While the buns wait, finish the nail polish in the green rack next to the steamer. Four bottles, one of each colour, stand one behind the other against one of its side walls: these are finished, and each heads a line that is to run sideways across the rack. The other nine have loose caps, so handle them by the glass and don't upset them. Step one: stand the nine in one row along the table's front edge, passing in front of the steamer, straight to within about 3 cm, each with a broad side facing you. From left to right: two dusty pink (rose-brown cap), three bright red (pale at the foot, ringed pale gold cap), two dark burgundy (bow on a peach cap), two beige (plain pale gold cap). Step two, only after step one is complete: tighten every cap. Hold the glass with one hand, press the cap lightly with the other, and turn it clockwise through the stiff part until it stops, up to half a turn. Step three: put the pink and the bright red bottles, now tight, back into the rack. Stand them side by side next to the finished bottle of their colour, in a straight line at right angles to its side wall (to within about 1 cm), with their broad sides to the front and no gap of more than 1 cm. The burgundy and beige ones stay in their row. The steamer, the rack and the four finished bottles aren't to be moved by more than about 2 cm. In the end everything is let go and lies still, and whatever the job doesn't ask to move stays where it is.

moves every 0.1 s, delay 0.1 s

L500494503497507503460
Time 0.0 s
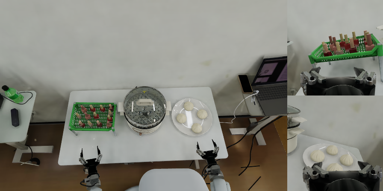C560 R603795337499532595597476509091e597748178 L418795325473521594594525522090e434748170

L501487507494514506460
L498481508493516508460
L499481508493516508473
L499481508493516508484
L499481508493516507493
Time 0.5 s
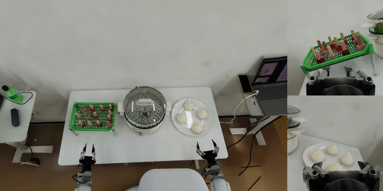C560 R603795337499532595597476509091e597748178 L419789329494530595593536495038e417740172

L499482509493516507500
L498483509493516508500
L497484511493516508500
L496485512493516508500
L494486513493516508500
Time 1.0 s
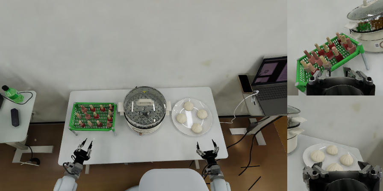C560 R603795337499532595597476509091e597748178 L419781334517544588582543463034e398728180

L494487513492515508500
L493489514492515508500
L493489516493516508500
L491490518494516508500
L491490518494515508500
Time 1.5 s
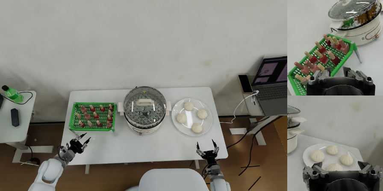C560 R603795337499532595597476509091e597748178 L418777340535559573561545434034e382716198

L491492518493515507500
L492493519493516507500
L490495519493516508500
L490498518493515508500
L489499518493515508500
